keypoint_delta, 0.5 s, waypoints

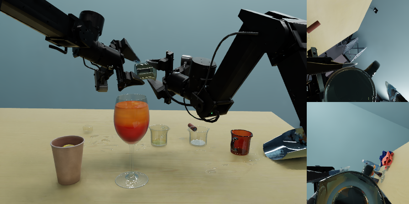R -14 94 815, -75 -27 61, -1 92 40, 54. L -41 94 800, 73 41 55, -19 -65 74, 87. Camera 320, 0 23 97, 100 0 0

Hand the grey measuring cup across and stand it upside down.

R500501500500537517501462484 L514506511506526473492472535
